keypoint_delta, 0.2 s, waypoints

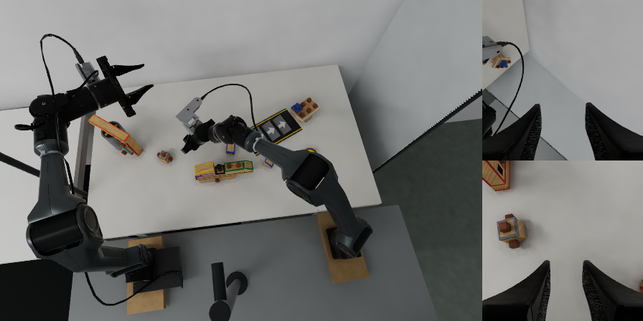R -184 828 408, -48 84 24, 58 10 81, 36. L -255 538 439, 73 24 64, -29 -74 61, 48. Camera 908, -2 93 37, 100 2 0

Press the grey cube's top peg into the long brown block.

R474481481479478511466475509 L500500500499497503501504497
